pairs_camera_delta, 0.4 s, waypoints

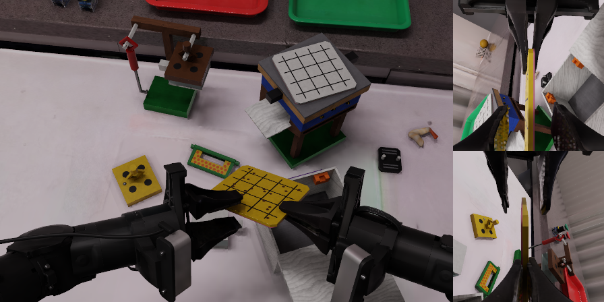R 80 77 568, -87 -26 43, 3 -88 -47, 5. L 5 76 562, 90 -18 40, -2 89 45, 34. Camera 752, 0 -51 -86

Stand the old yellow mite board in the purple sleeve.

R: position x=+1 y=-1 z=+0 rotation rx=-0.2 ry=-0.1 rz=+0.3 grip=-5 | L: position x=+9 y=-1 z=+4 rotation rx=+0.5 ry=-0.1 rz=+0.6 grip=-1
